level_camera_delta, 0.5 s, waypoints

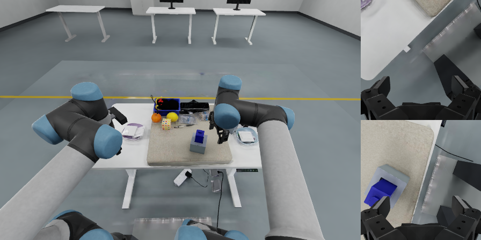R 177 573 459, -1 100 -1, 29 -1 -96, 85. L -286 559 378, -3 100 -1, 74 1 -67, 85. Camera 850, 1 72 70, 100 -2 0

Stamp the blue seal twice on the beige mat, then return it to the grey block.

R445548584501561499500 L500500500
